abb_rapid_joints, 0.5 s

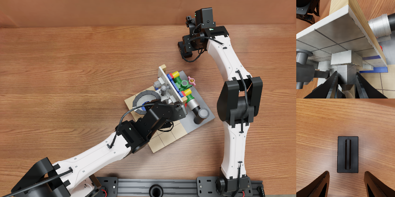R joints 8 137 122 -45 -3 -5, 581 -153 103, 48 12 -87, 25 -97 0, 48. L joints -50 80 45 -2 -15 31, 282 -35 159, 68 -44 -59, -73 -41 -54, 22. Camera 25 33 888, 36 0 -93, 0 -100 0
T_ROB_R: MoveAbsJ [7.9,136.7,122.2,-45.4,-3.3,-4.8], vmax, fine, tool0;
T_ROB_R: g_MoveTo 48.3;
T_ROB_L: MoveAbsJ [-50.1,80.4,44.9,-1.8,-14.9,30.8], vmax, fine, tool0;
T_ROB_L: g_MoveTo 21.8;

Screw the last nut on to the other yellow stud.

T_ROB_R: g_MoveTo 47.9;
T_ROB_L: MoveAbsJ [-56.3,81.9,37.5,14.4,-30.1,43.9], vmax, fine, tool0;
T_ROB_L: g_MoveTo 18.6;
